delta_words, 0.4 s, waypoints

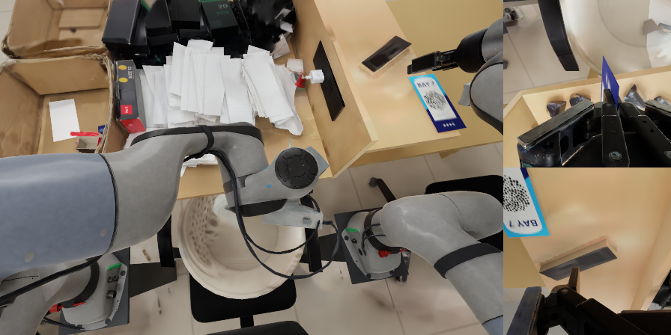R 449 457 431, -6 87 48, -99 2 -15, 88. L 141 695 186, 15 98 16, -99 14 10, 2. Camera 852, 4 94 34, 100 -5 0

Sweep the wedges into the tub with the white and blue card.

L right 1 away 5 ccw 1 close 2
